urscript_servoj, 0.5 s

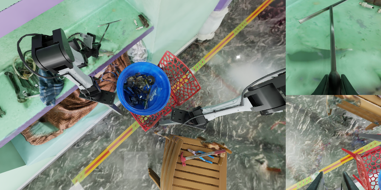R joints -54 112 78 -57 16 99, 169 -593 443, -23 -14 -96, -46 89 -2, 22. L joints 37 92 15 41 41 23, 311 374 446, 89 -16 -43, -17 -99 3, 16. Camera -121 -15 1136, 25 4 -97, 25 -97 2
servoj([-0.9458, 1.9563, 1.3671, -0.9997, 0.2720, 1.7230]) # right
rq_move(197) # right
servoj([0.6388, 1.5998, 0.2605, 0.7238, 0.7231, 0.4075]) # left
rq_move(212) # left

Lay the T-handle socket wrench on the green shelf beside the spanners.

servoj([-1.4164, 2.0337, 1.2734, -0.8697, 0.1570, 1.7786]) # right
servoj([0.7411, 1.6980, 0.4122, 0.7321, 0.4446, 0.2485]) # left
rq_move(255) # left
